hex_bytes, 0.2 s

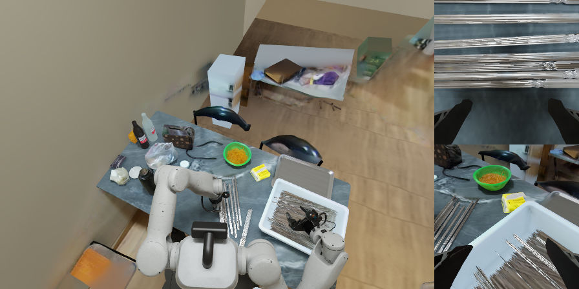R 384 1095 349, -28 58 76, 95 3 32, 82. L 2 1323 465, 8 100 1, 8 0 -100, 82. Camera 1370, 0 83 56, 100 0 0

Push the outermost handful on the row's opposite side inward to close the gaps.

800800800800800800000809807817800800800000
